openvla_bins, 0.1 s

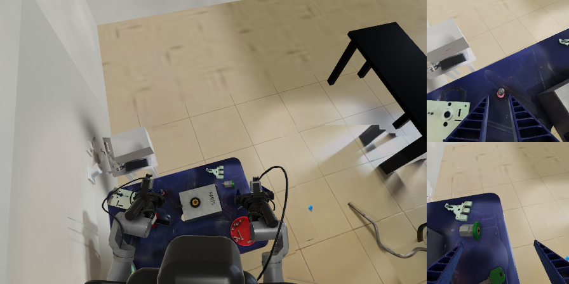R 163 207 1188, -13 -43 90, 99 -11 9, 103. L -257 218 1186, 11 -29 95, 99 13 -7, 30. Camera 1272, 1 -46 -89

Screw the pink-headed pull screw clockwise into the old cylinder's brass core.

128 128 128 128 128 128 255 129 132 134 127 128 129 73
